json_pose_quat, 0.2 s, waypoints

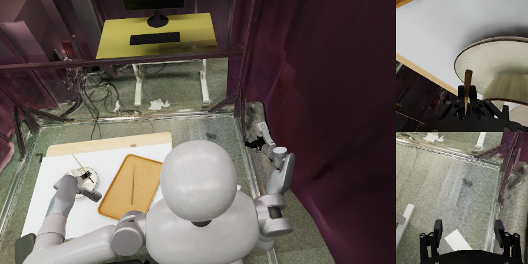R 462 -329 162, 77 22 -60, 27 -96 -1, 69. L 386 584 87, 55 5 -83, -57 75 -34, 6. Camera -161 12 1260, 54 -4 -84, -11 -99 -2
{"right": {"position": [0.462, -0.329, 0.162], "rotation": [0.065, -0.887, -0.120, -0.442], "gripper": 0.069}, "left": {"position": [0.386, 0.584, 0.087], "rotation": [0.279, -0.347, 0.892, -0.081], "gripper": 0.006}}

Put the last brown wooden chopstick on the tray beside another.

{"left": {"position": [0.383, 0.584, 0.111], "rotation": [0.280, -0.351, 0.890, -0.082], "gripper": 0.000}}
